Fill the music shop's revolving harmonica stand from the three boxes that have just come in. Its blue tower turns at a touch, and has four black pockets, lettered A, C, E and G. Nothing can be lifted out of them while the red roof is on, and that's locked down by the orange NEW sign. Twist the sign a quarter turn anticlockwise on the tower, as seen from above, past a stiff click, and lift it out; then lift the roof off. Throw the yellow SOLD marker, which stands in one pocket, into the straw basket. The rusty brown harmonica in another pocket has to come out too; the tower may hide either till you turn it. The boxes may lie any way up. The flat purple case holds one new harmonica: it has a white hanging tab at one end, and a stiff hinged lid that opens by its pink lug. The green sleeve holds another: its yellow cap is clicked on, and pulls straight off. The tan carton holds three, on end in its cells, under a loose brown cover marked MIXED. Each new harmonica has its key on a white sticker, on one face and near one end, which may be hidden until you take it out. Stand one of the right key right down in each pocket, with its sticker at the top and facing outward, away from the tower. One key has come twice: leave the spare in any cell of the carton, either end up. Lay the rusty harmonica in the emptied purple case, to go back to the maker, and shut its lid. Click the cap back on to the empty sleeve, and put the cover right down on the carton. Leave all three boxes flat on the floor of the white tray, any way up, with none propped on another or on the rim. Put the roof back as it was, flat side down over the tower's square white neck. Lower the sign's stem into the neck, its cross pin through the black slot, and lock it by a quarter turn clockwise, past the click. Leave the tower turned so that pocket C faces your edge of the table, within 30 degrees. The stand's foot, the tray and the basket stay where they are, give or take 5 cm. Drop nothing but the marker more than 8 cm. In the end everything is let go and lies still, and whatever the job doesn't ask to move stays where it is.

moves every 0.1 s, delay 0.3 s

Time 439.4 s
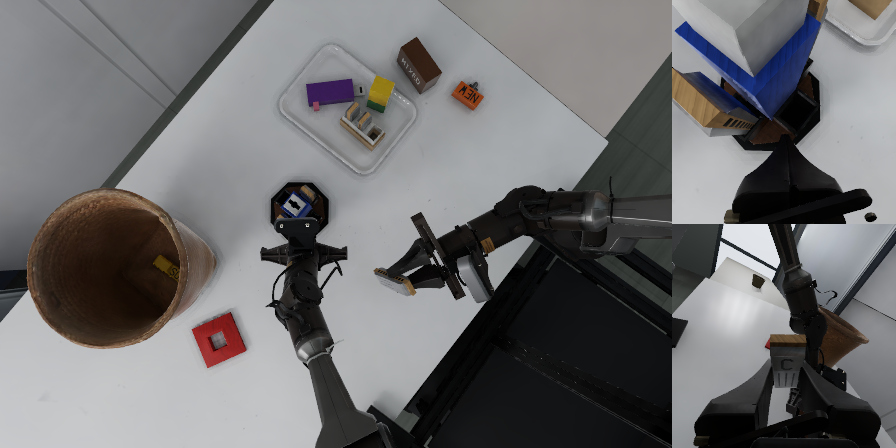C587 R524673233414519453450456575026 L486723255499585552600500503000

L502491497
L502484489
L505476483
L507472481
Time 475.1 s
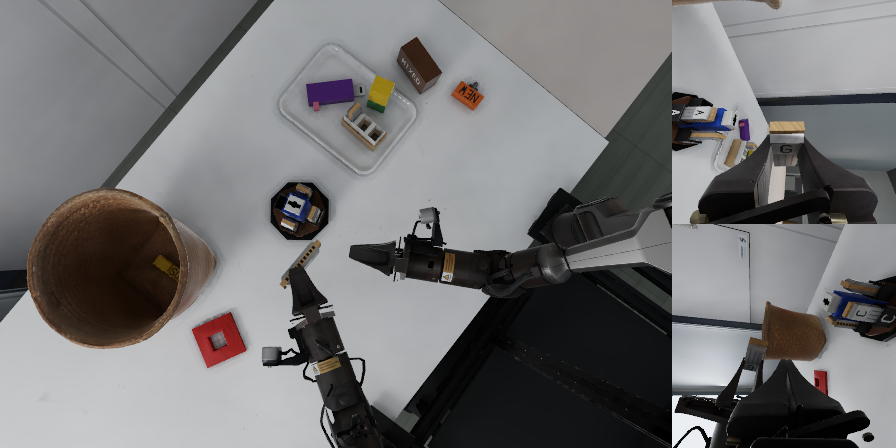C587 R508678246402514516517598513000 L485668237463516591504402519026

R503530502520498484500
R501533501520498483500
R498533501520499483500
R495530500520499484500
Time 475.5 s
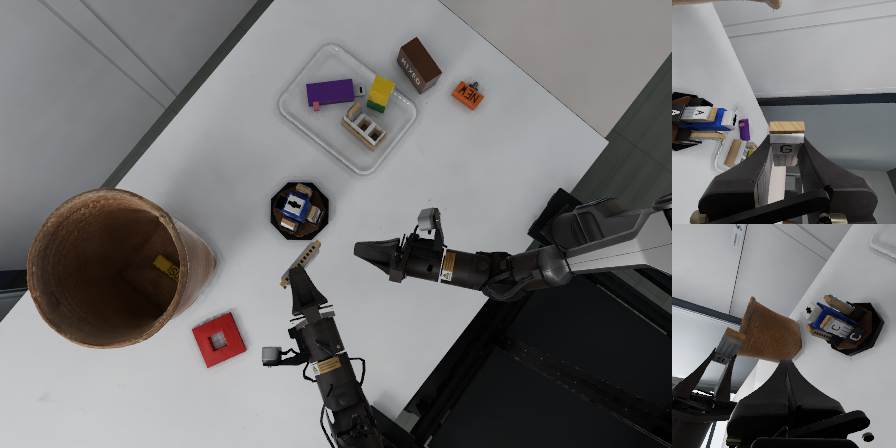C587 R510684248405524520530589535000 L485668237463516591504402519026

R493529500520499484500
R492529500520498484500
R491529500520498484500
R490529499520498484500
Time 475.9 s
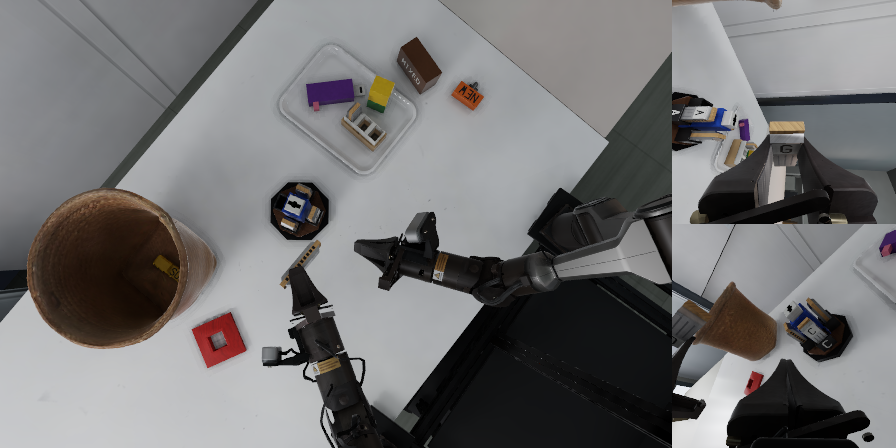C587 R510693249410535527544572554000 L485668237463516591504402519026

R488529499519498485500
R486528500519498485500
R483526501520499485500
R481525501520499486500
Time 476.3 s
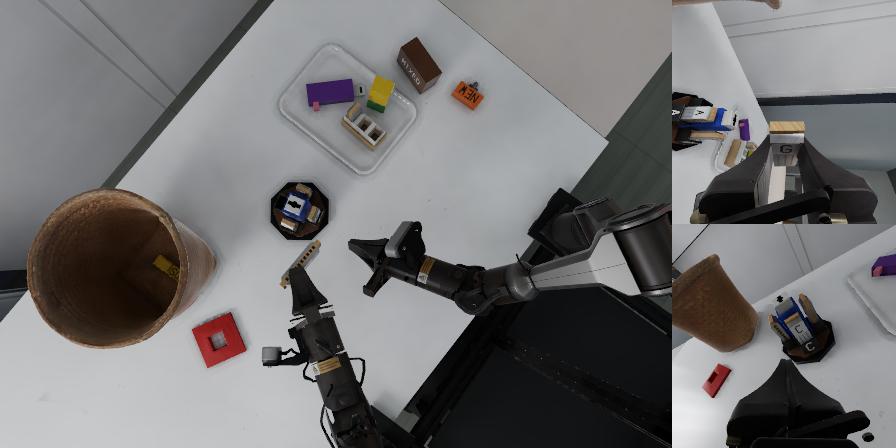C587 R507701250416542534553549569000 L485668237463516591504402519026

R478525500520499486500
R475526501520499486500
R476525504516499489500
R479522508510500492500
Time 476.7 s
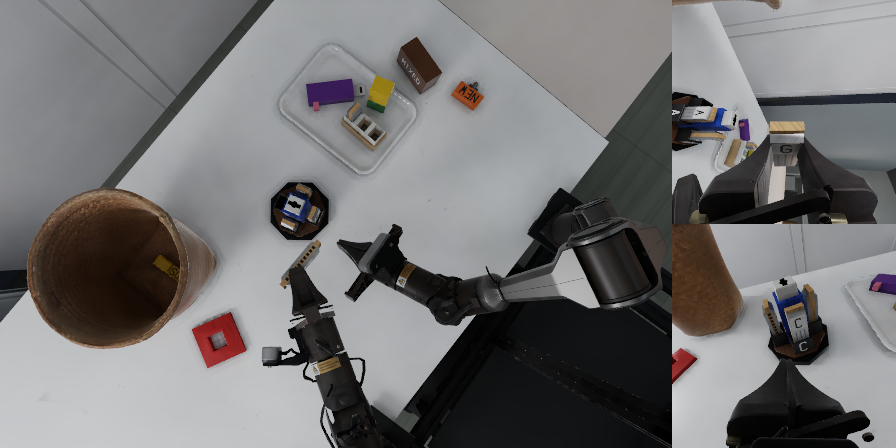C587 R502709250422546542557524579000 L485668237463516591504402519026

R483519510506500495500
R489513509503501497500
R491511509
R491511508
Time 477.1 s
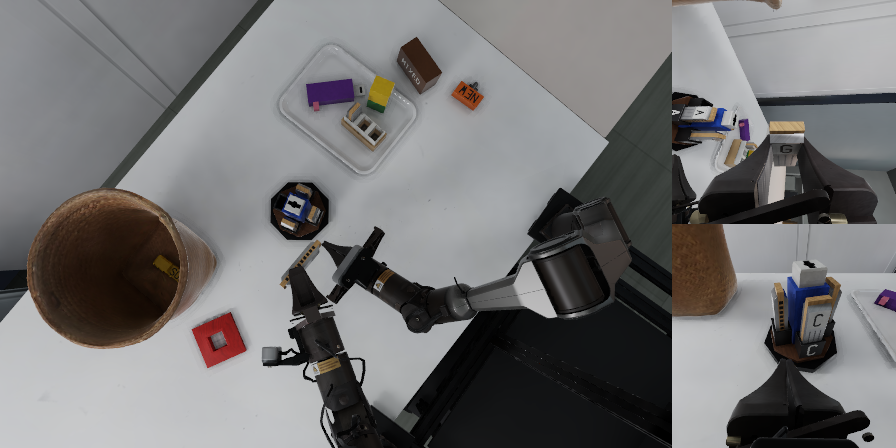C587 R494716250427547549557504582000 L485668237463516591504402519026

R491511508
R491511507
R491510506
R491510505
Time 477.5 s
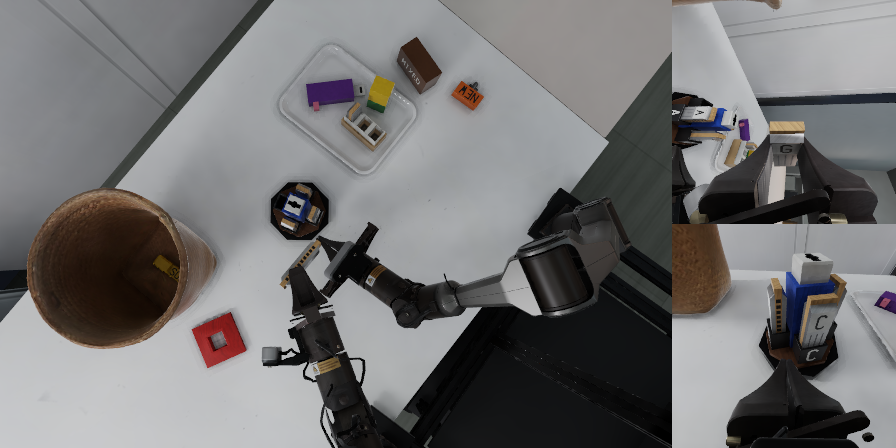C587 R492718253428547551558501581000 L485668237463516591504402519026

R491510505
R492509503
R494508502
R496506500
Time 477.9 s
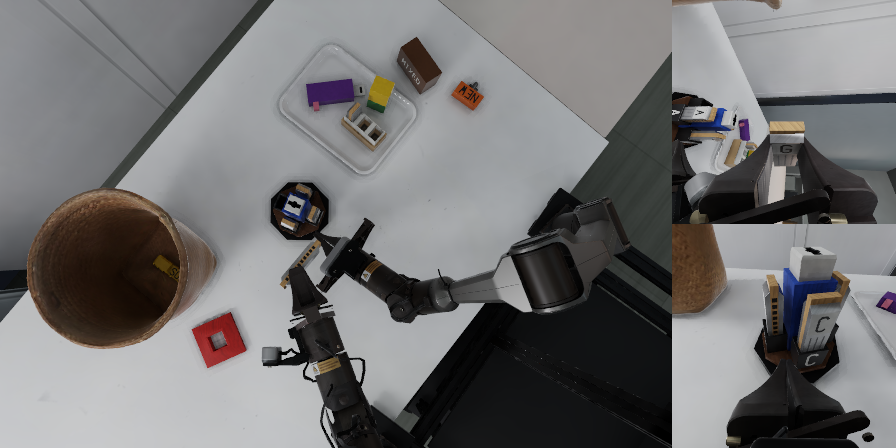C587 R490720255428547551558500581000 L485668237463516591504402519026

R496506500
R496505500
R497505500
R497505500
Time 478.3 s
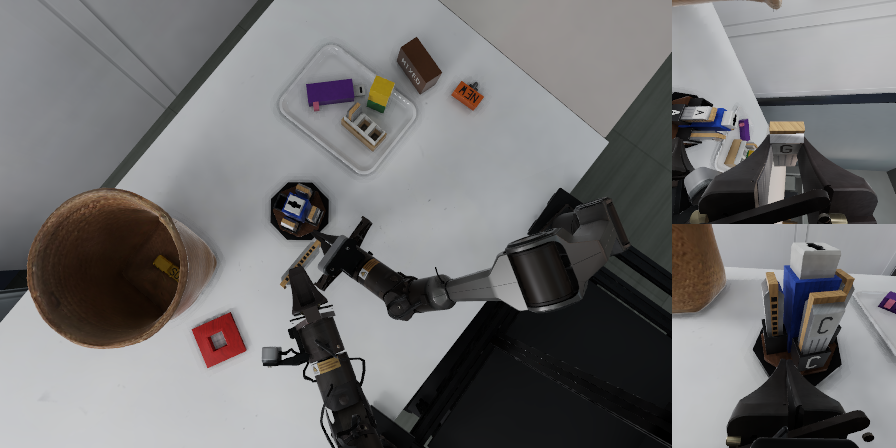C587 R490721255428547551558499582000 L485668237463516591504402519026

R497506500
R497505500
R497505500
R497506500
R497506500
R497505500
R497506500
R500506505499498501500
R502506510499497501500
R505506513499494500500
R507504514498492500500
R506501513498490500500
R505500514498489501500
R504500515499489501500
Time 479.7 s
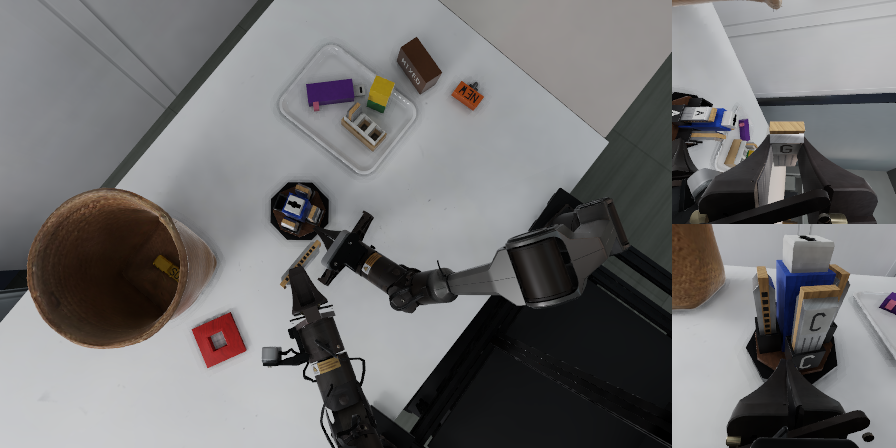C587 R491722258426547548554499584000 L485668237463516591504402519026

R503501516499489501500
R501500516498489500500
R500500516498489500500
R499500515498489500500
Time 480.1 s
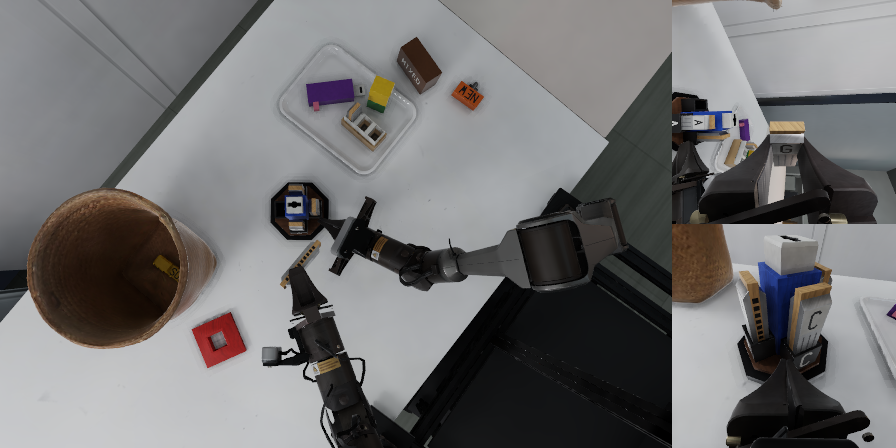C587 R493722263420546539543499590000 L485668237463516591504402519026

R498500515499489500500
R497500515499489500500
R496500515499489500500
R494500515499489500500
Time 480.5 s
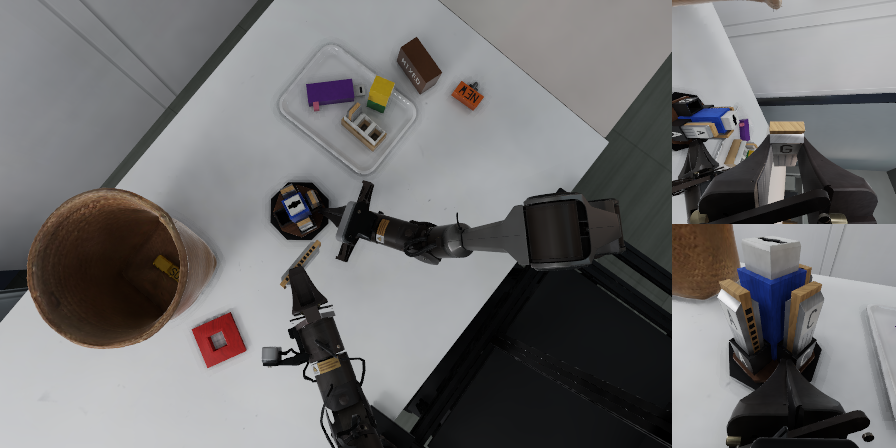C587 R493722268416546528531499595000 L485668237463516591504402519026

R493500514499489500500
R492500513499489499500
R490500513499490499500
R489502513499490499500
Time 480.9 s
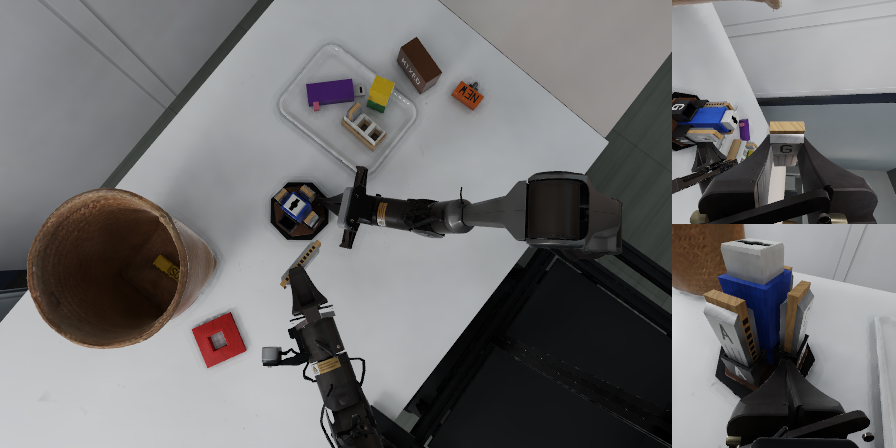C587 R491722272413546517519499598000 L485668237463516591504402519026

R488503513499491499500
R492505509498494499500
R496505506498497499500
R507501506
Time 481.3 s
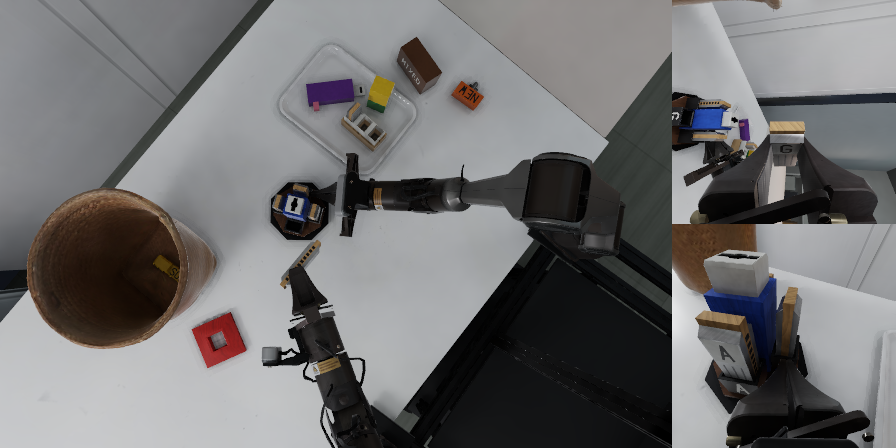C587 R488721276411545506506499600000 L485668237463516591504402519026

R514498507
R515497507
R519488509
R523481511
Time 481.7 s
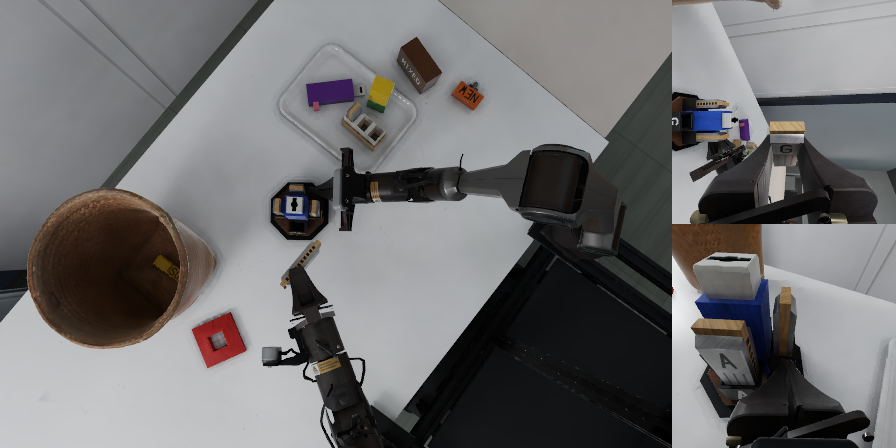C587 R488721277411546501501499600000 L485668237463516591504402519026

R517485510
R509492506
R503499503
R502500502
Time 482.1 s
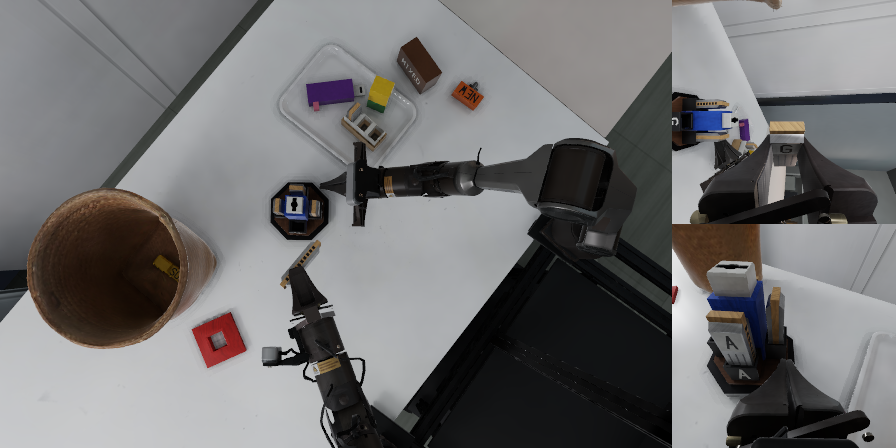C587 R494717279411546502501499600000 L485668237463516591504402519026

R502500503
R501500503
R501500503
R501500503
R501500503
R501500503
R501500503
R501500503
R501500503
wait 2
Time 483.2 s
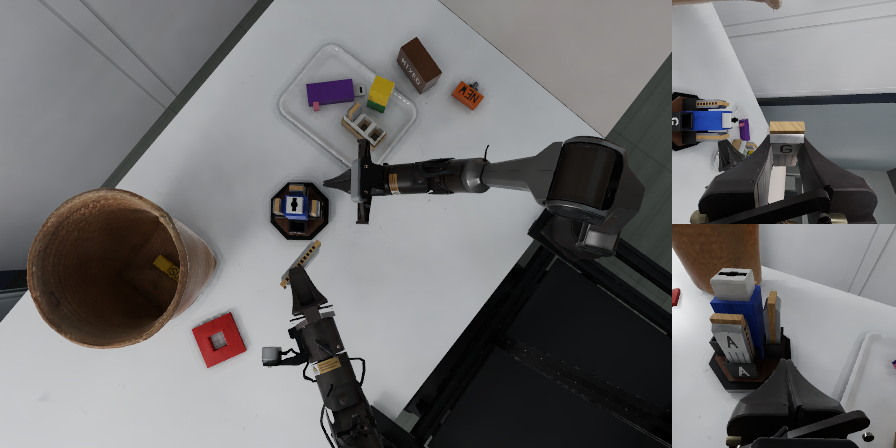C587 R495716280411546501501500600000 L485668237463516591504402519026

hold
hold
L499505504498505506490
L498511508495509513490
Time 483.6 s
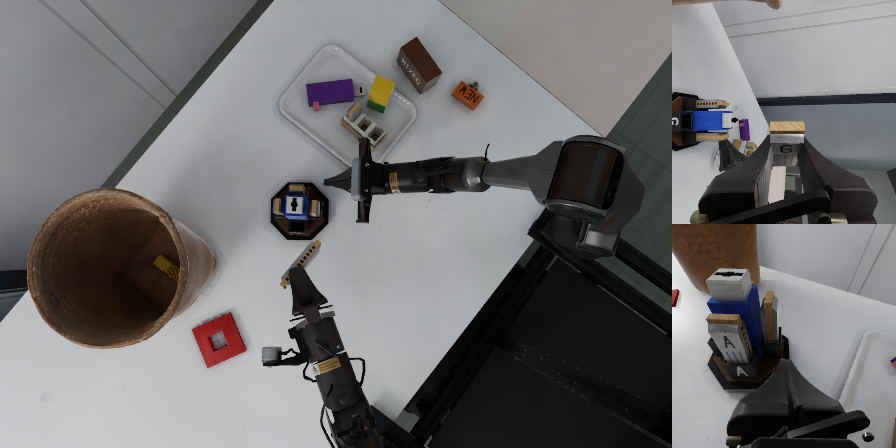C587 R495716280411546502502500600000 L485668237463516591504402519026

L498516512493513518490
L500520515492514519490
L499518515492514520490
L498516515492514521490
L497516515493514521490
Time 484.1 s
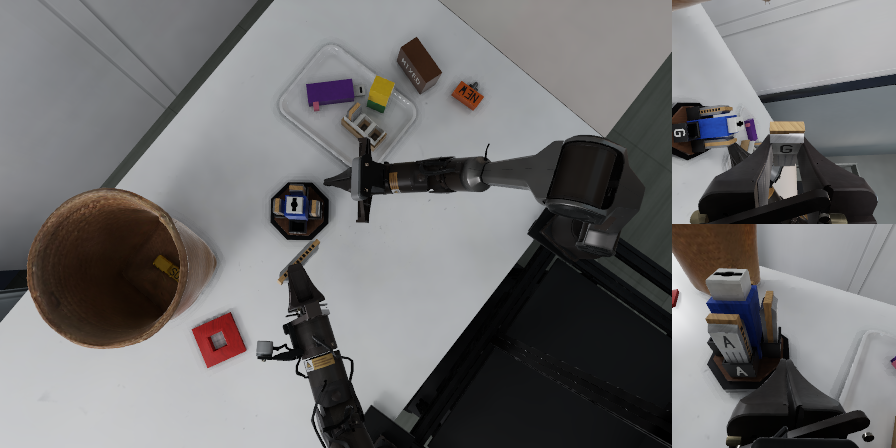C587 R495716281411546502502500600000 L484671238469516594518404523026

L498517515493515521490
L498517514492515521490
L497517514492514521490
L497518514492514521490
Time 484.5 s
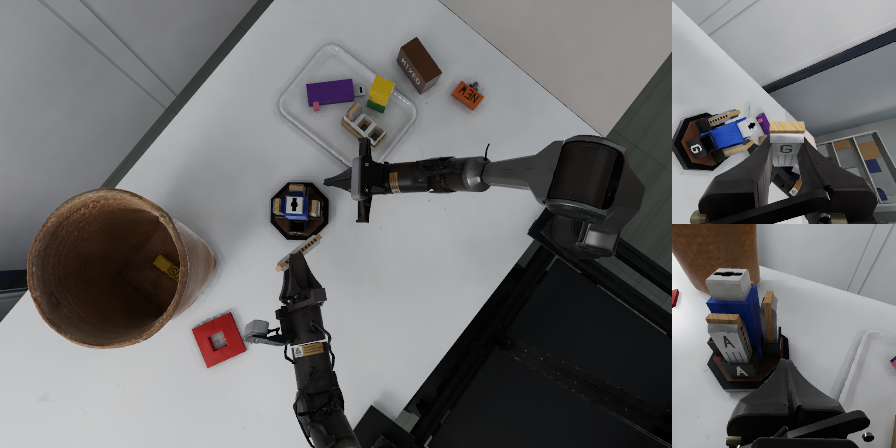C587 R496716281411546502502500600000 L483677243481519596542413525026

L497518514492514521490
L496519513492514521490
L496519513492514521490
L496520513492514521490
